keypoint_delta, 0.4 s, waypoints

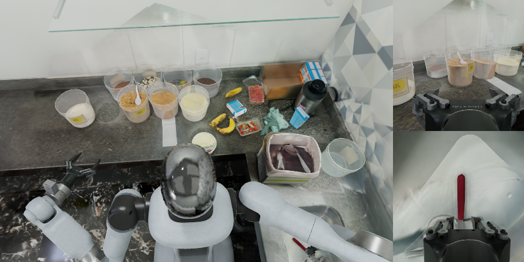R 586 1354 79, 12 98 -13, 73 0 69, 36. L -497 1019 460, 33 26 91, 94 1 -34, 102. Camera 1390, 0 86 51, 100 0 0

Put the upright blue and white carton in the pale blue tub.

R500341532517499495516495509
